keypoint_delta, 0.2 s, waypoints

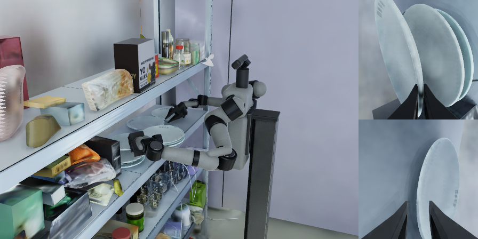R -67 732 2003, -73 55 -40, -59 -81 -3, 24. L -206 670 1466, -40 56 73, 28 83 -48, 6. Camera 779, 0 34 94, 100 0 0

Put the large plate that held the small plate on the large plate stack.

R499500500501502501496494501 L500500499498495503502505497
